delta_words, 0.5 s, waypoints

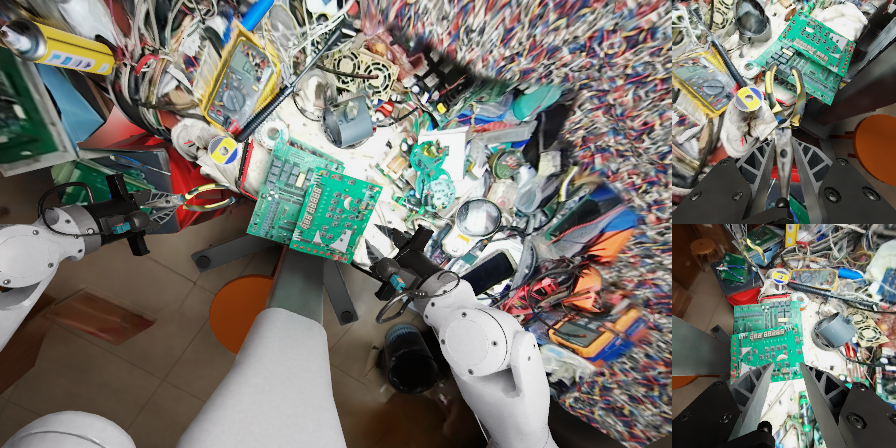R 79 561 -204, -47 84 28, 46 -5 89, 30. L -303 627 -157, 45 89 7, 15 -1 -99, 20. Camera 770, 2 95 -31, 100 -2 0

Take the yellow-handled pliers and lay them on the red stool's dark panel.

R right 146 up 9 near 74 tipaway 2 cw 22 tipleft 4 close 1 L left 200 down 46 near 47 tipnear 3 ccw 31 tipleft 6 close 20
